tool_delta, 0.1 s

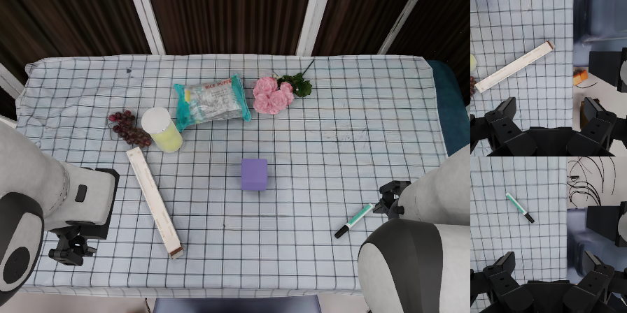R 243 567 96, -1 100 -2, -4 -2 -100, 85. L -251 559 120, -1 100 0, -6 0 -100, 85. Camera 881, -2 92 40, 100 2 0

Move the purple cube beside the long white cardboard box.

R494494503500500495500
